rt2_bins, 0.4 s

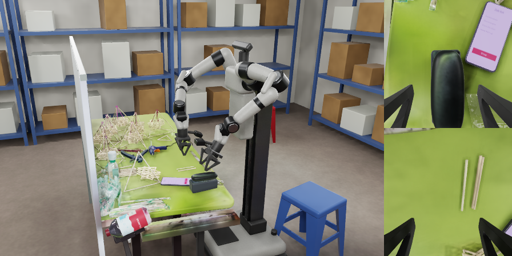R 381 85 94, -1 0 -100, 9 100 0, 72. L 364 354 129, 55 -3 -84, -6 -100 -1, 71. Camera 918 1697 849, -32 -88 -34, -94 34 0

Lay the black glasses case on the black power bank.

0 128 128 128 128 128 128 48 128 128 128 128 128 128 49
